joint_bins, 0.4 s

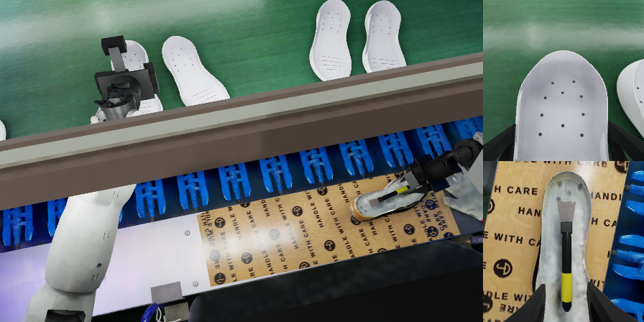R joints 7 -65 24 84 7 18 62, 371 -469 -242, -7 42 -91, 98 20 1, 35. L joints 20 29 -23 -105 61 49 -44, 692 206 55, 82 0 -58, -1 -100 0, 77. Camera 165 56 793, 34 -7 -94, -20 -98 0

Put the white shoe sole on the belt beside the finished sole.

128 128 128 128 128 128 128 102 132 130 118 138 128 117 129 187
